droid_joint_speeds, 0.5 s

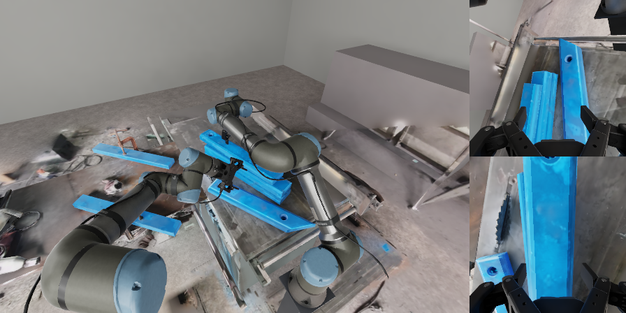R joints -84 -137 -42 -93 91 -14, 805 -427 192, -1 0 -100, 34 -94 0, 88. L joints -125 -117 -85 -39 53 111, 436 -298 264, -6 -72 -69, -41 65 -64, 88. Camera -154 29 993, 67 -33 -66, -44 -90 0

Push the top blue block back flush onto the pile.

[0.00, 0.00, -0.01, 0.01, 0.00, 0.00, 0.00, 0.00, 0.00, 0.00, 0.00, 0.00, 0.00, 0.00]
